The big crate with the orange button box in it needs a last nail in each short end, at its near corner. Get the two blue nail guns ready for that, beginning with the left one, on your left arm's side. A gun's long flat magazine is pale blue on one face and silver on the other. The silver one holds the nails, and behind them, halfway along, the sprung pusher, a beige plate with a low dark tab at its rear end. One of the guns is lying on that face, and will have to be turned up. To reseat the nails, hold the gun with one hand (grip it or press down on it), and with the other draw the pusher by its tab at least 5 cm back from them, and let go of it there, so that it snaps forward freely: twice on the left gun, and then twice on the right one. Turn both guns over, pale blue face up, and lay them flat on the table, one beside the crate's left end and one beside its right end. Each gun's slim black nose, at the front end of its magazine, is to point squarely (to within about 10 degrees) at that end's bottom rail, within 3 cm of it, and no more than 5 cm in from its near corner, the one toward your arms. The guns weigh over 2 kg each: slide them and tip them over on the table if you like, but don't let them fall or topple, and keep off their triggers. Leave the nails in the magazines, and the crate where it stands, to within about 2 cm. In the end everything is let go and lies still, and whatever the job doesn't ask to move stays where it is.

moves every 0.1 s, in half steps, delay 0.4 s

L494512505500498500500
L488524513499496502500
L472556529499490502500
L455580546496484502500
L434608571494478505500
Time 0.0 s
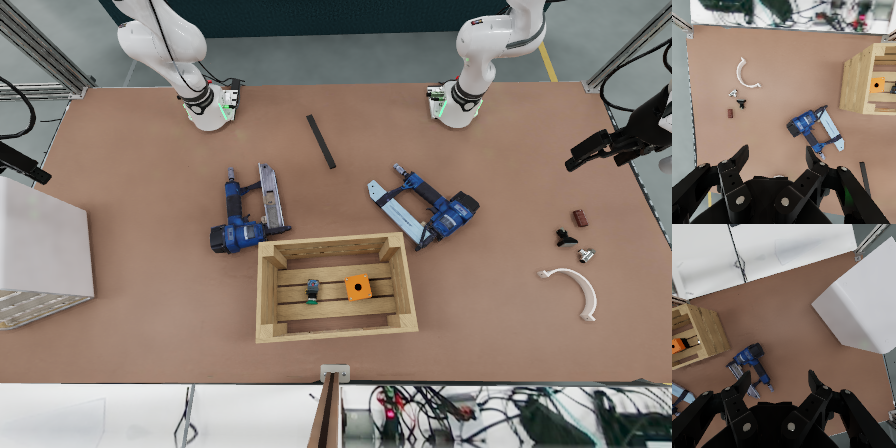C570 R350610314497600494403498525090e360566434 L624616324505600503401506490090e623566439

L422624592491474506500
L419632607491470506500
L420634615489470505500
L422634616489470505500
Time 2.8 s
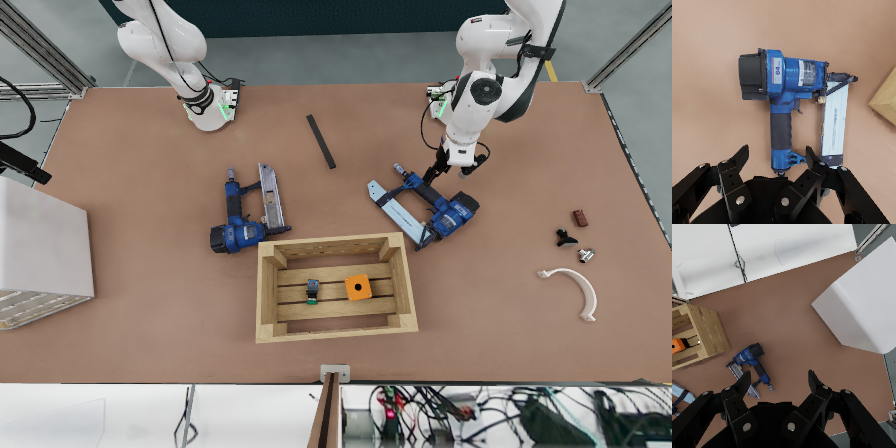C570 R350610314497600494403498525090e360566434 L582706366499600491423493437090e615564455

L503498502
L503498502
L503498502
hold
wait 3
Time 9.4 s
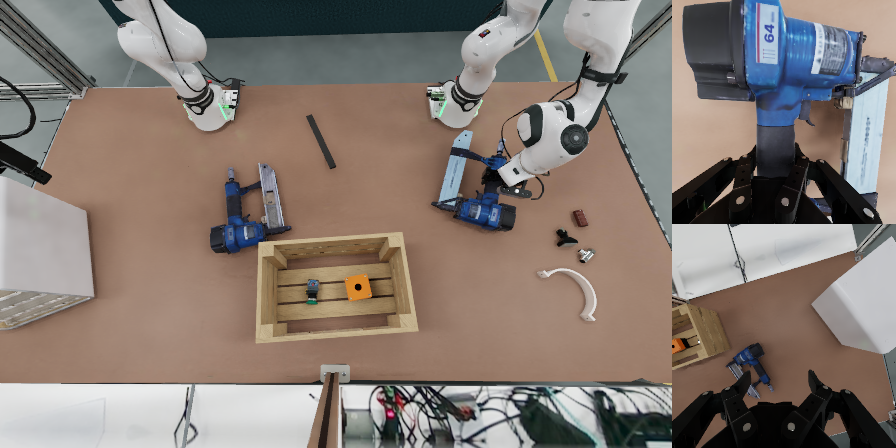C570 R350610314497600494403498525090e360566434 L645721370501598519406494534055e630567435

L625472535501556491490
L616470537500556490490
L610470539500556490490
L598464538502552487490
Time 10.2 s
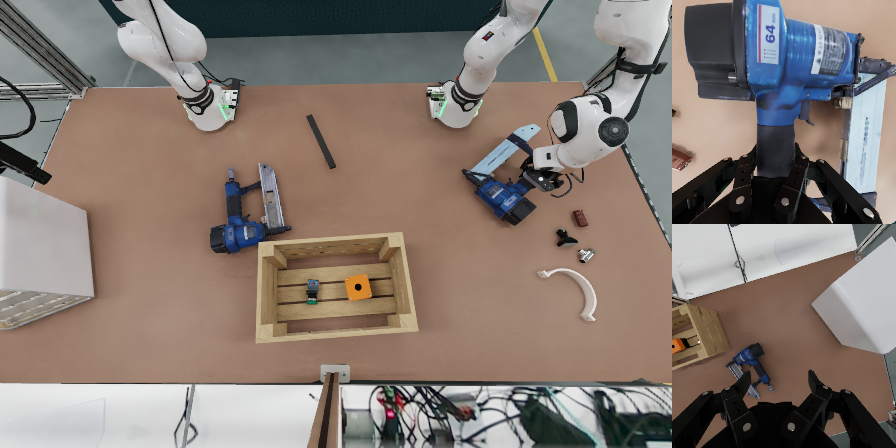C570 R350610314497600494403498525090e360566434 L675720374511598516436495577055e637568435

L490394503521506439490
L470382493526500430490
L460378484529500425490
L454386472529500425490
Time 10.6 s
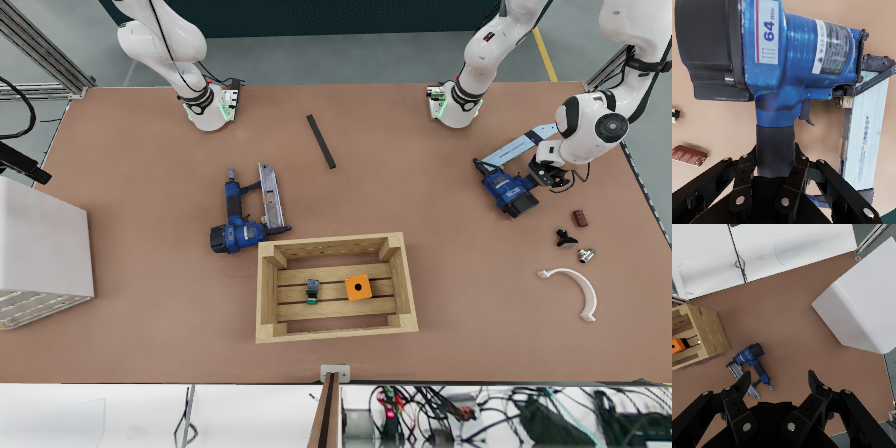C570 R350610314497600494403498525090e360566434 L683718376525595518451496587055e636567437

L451398465528500427490
L451414455528498429490
L451426448530496430490
L448440438532496432490
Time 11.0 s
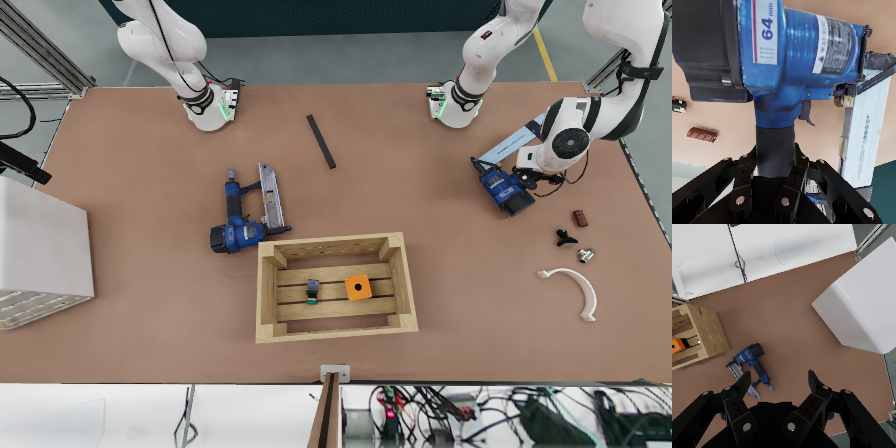C570 R350610314497600494403498525090e360566434 L675706376552579532448499585055e629567435

L444450430533494433490
L439460424535494434490
L432470420535494434490
L437480420531494439490
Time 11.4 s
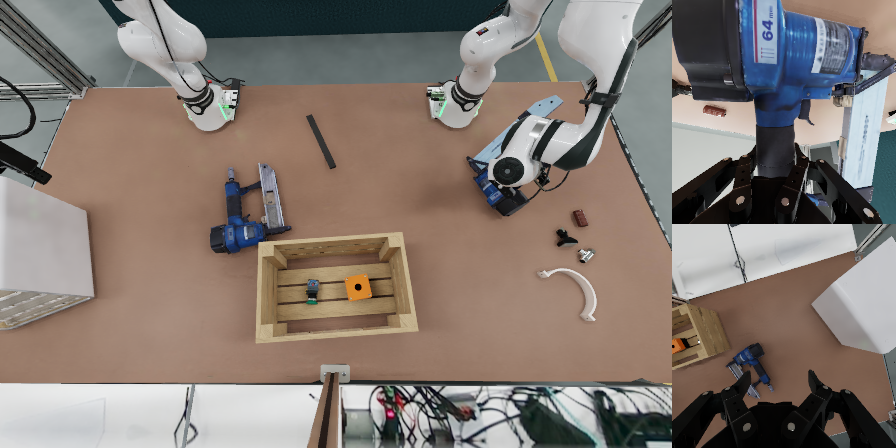C570 R350610314497600494403498525090e360566434 L664696373573553543447504585055e628572423

L441488424528496444490
L458494435518496454490
L471498447510498465490
L492502460501500478490
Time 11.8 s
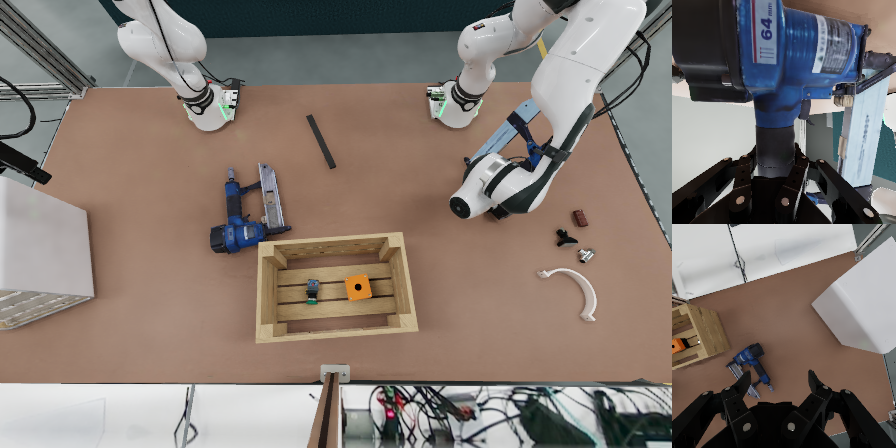C570 R350610314497600494403498525090e360566434 L652691367583520552446505584055e625588401

L506506467497500488490
L514506473493502493490
L516508474492502494490
L516508474491504496490
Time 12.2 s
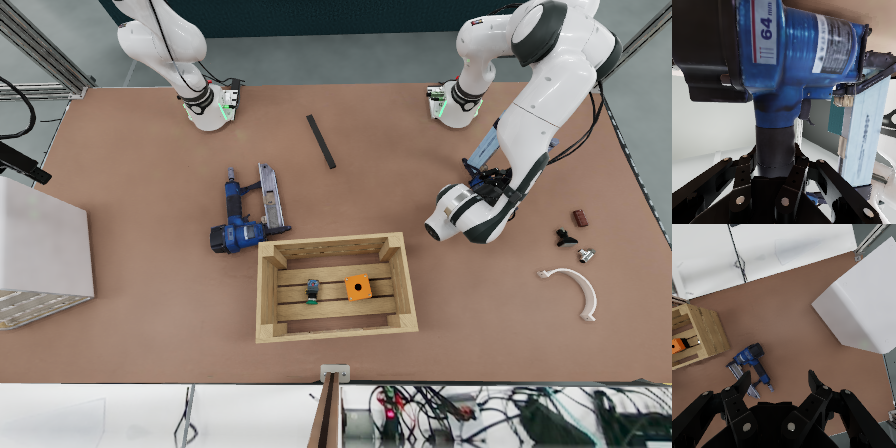C570 R350610314497600494403498525090e360566434 L644689362583497555445505583055e619602388

L516508474491504496490
L516508474492504497490
L516508474492504497490
L508504489497502498490
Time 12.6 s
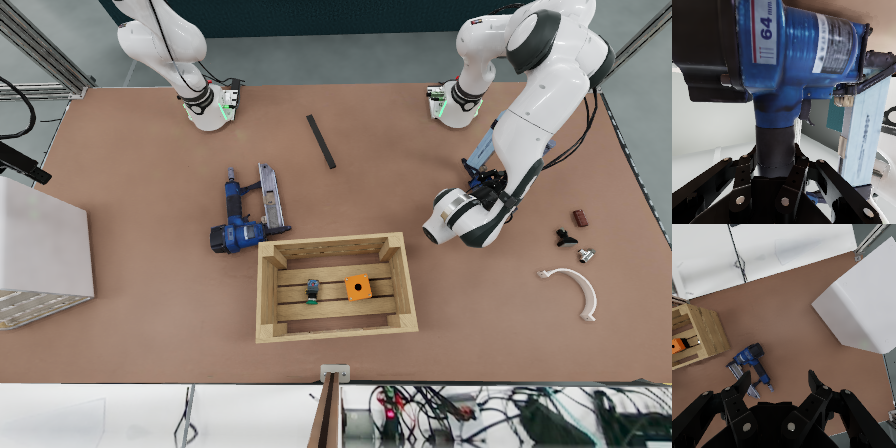C570 R350610314497600494403498525090e360566434 L644689361583496556444505583055e618605387

L500500500500500500490
L500500500500500500530
L500500500500500500530
L500500500500500500530
L500500500500500500524
L500500497497494500510
L497500498497488500500
L492504501492474501500
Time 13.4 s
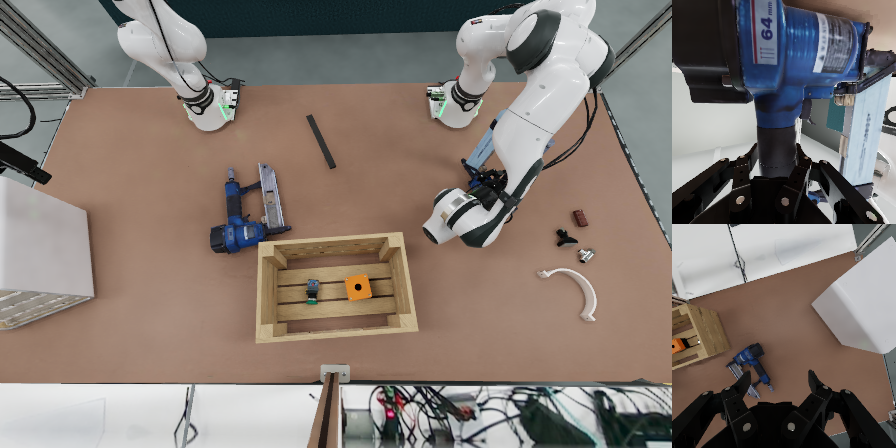C570 R350610314497600494403498525090e360566434 L643689362583496556444505583074e618605387

L487506501488460503500
L486510500483446503500
L484512498482436502500
L486516500480424503500
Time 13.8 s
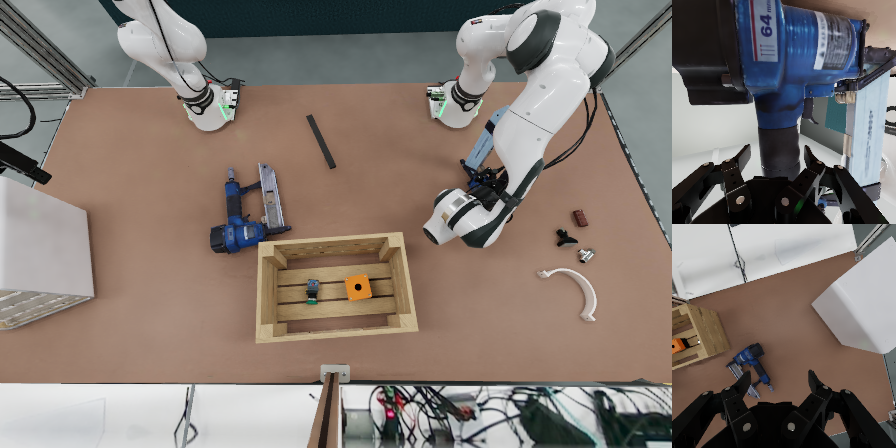C570 R350610314497600494403498525090e360566434 L643689362581497559441505581085e619605387

L487516498480414503500
L488516496482406504500
L489514492482402504500
L490514490483402503500
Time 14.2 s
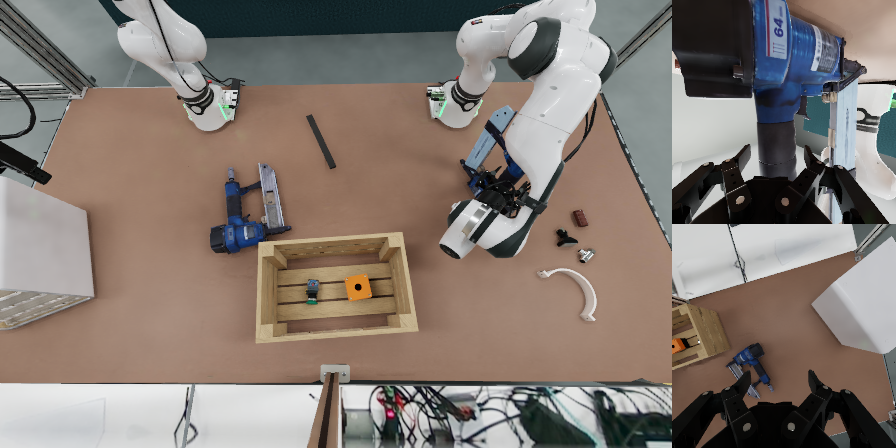C570 R350610314497600494403498525090e360566434 L640689364561505579421507561085e622607385

L489512487483402503500
L489510487484404501500
L489510487484404498500
L488506489487404498500
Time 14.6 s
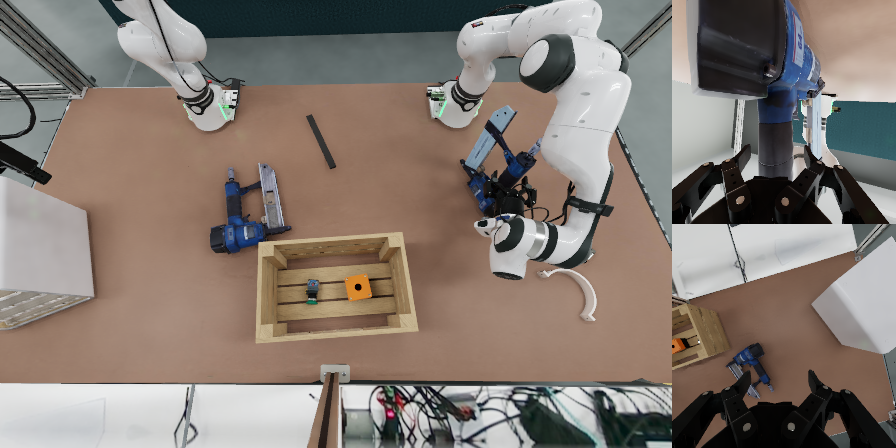C570 R350610314497600494403498525090e360566434 L637690365516515597401506515085e633611385

L489500495490404497500
L486496502494404498500
L484494508496402499500
L482492512497402500500
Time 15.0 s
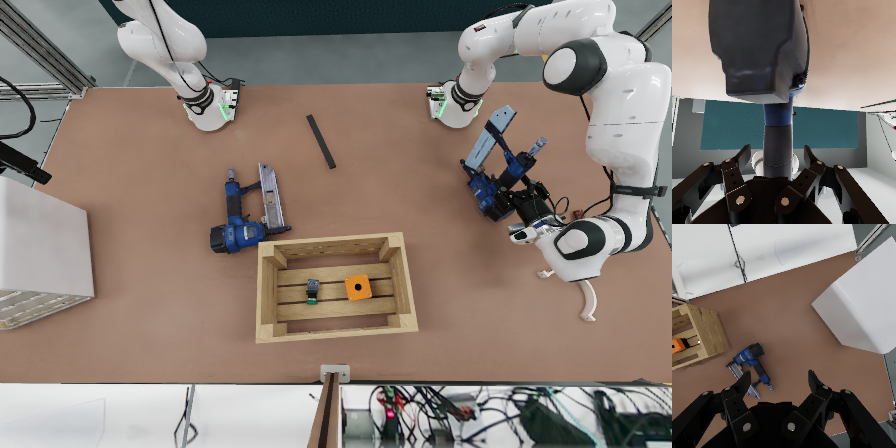C570 R350610314497600494403498525090e360566434 L636692362466522591406502465085e646610388

L481492513498402499500
L480492515500402500500
L478490514500404500500
L475492514502410501500
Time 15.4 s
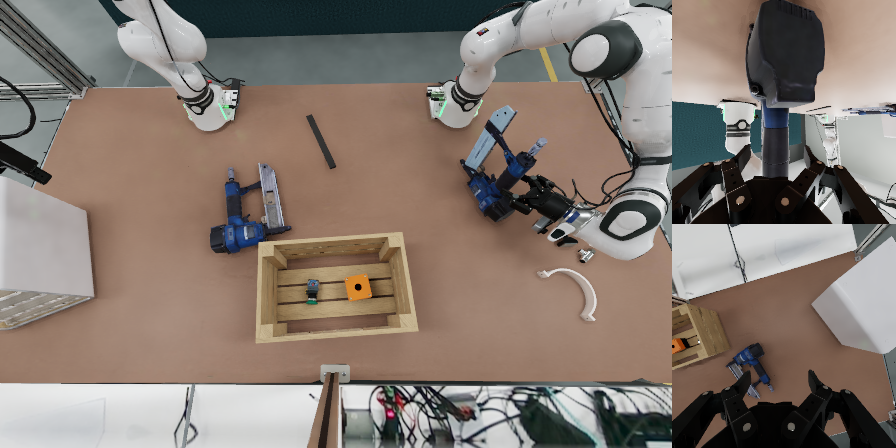C570 R350610314497600494403498525090e360566434 L635692358430524567430496428085e655603396

L473492513502416501500
L472494512500426500500
L473496510498434499500
L476496513500448497500
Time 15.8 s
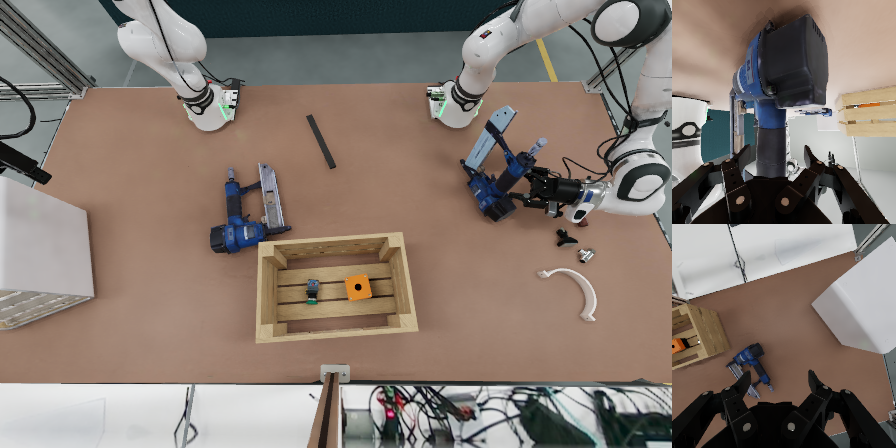C570 R350610314497600494403498525090e360566434 L634692356404522519479492403085e659590409

L481496513501460498500
L486494512501476498500
L492494511501486498500
L497496508500492497500
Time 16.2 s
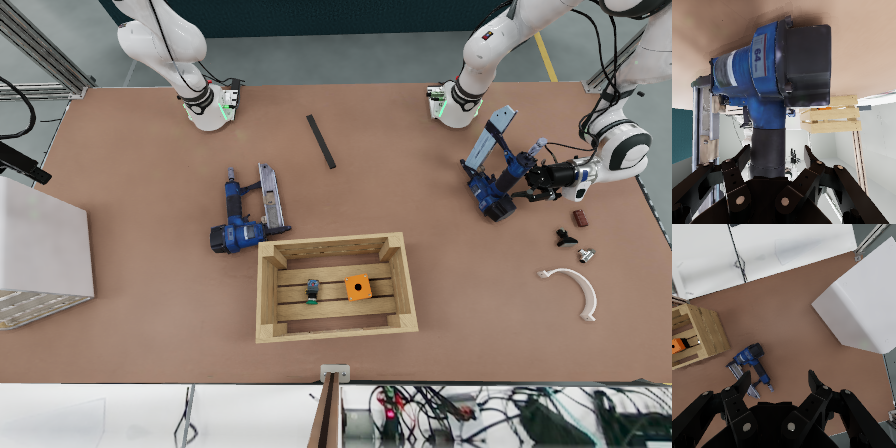C570 R350610314497600494403498525090e360566434 L632692355403520485513491401085e657582418

L500498507500494497500
L500498507
L499498509
L499498509501496498460
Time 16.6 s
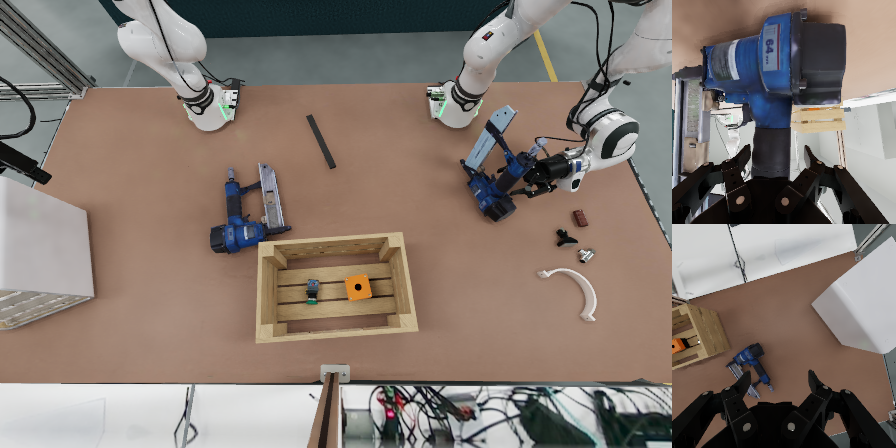C570 R350610314497600494403498525090e360566434 L630692356405520477522492403085e654579422

L497496508501498498460
L499496504501498498460
L500498500501500498460
L501498498500500500460
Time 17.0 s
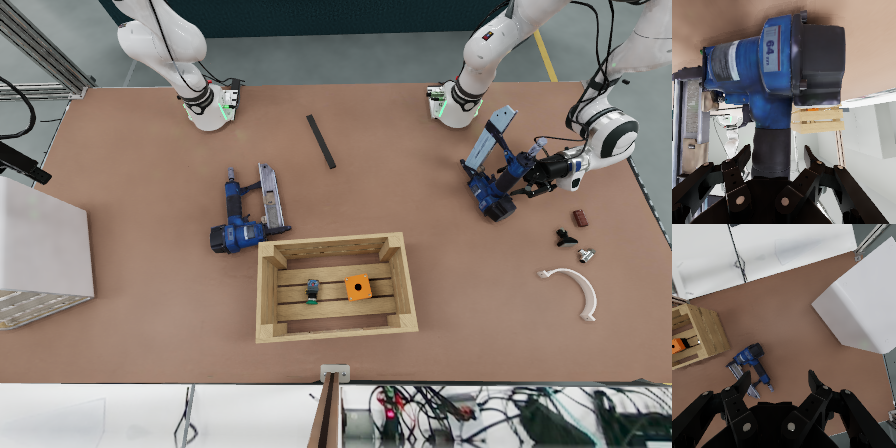C570 R350610314497600494403498525090e360566434 L630692356405521476523491403085e654578423

L502498497502500501460
L502498497502500501460
L502498497
L502498497
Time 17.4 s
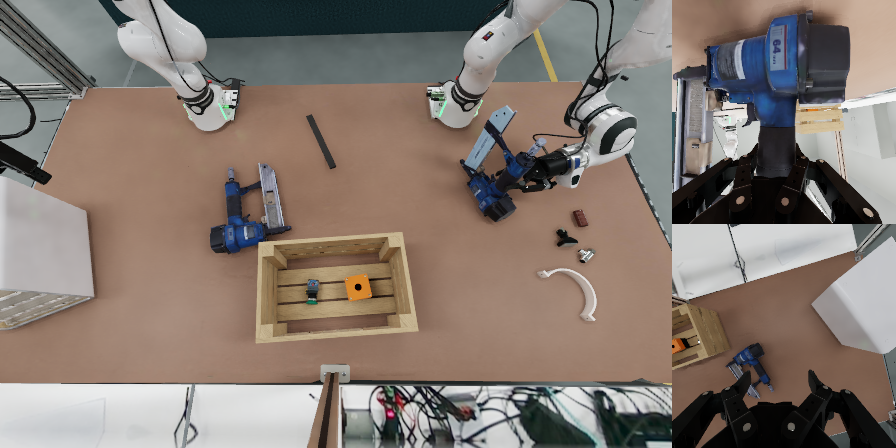C570 R350610314497600494403498525090e360566434 L630692357406521475524491403055e653577424

L502498497
L502498497
L502498497
L502498497
L502498497
R512506504500496500460 L495500494503500495490
R526514509500492503460 L486500492504500491490
R556530521499484504460 L465502487507498476490
R584544533500476507460 L443504484511496464490
R614558550500466510460 L418508481513496448490
